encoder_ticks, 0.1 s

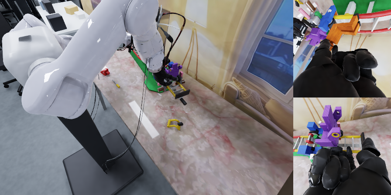R joints 38 -90 -69 -96 -77 -21 -10, 527 -137 229, 67 -64 -36, -9 -56 83, 39, tips -21 -126 182, -18 -177 185, -18 -134 104, -4 -136 98, 14 -135 95. L joints 60 -44 -55 -97 19 3 -15, 551 113 277, 1 -92 -39, 100 2 -3, 15, tips 16 142 191, 13 168 180, 1 131 108, 14 131 99, 30 132 94. Camera 39 -550 773, 39 54 -75, 81 -59 0
2477,1027,1266,955,1177,1810,1930,39,-21,-126,182,-18,-177,185,-18,-134,104,-4,-136,98,14,-135,95,2726,1543,1423,942,2265,2087,1879,15,16,142,191,13,168,180,1,131,108,14,131,99,30,132,94

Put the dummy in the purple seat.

2464,1017,1272,979,1180,1804,1923,43,-21,-127,181,-17,-176,185,-18,-134,104,-4,-136,98,14,-135,95,2697,1501,1429,961,2280,2094,1855,6,16,142,191,13,168,180,1,131,108,14,131,99,30,132,94
